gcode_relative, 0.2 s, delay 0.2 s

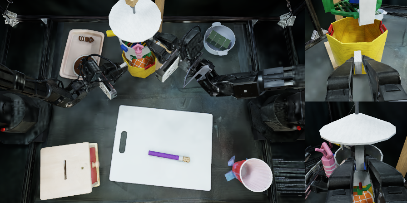R 173 1 266, 64 77 -1, 77 -64 1, 13. L 167 97 94, 59 -78 -18, -80 -60 -2, 12. Camera -117 2 721, 24 -2 -97, -1 -100 1

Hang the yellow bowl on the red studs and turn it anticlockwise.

T1 G91 G1 X0.0 Y0.0 Z0.0 A0.0 B0.0 C0.0 S0.0
T2 G91 G1 X2.2 Y-3.2 Z4.0 A-2.0 B-2.9 C1.4 S0.0
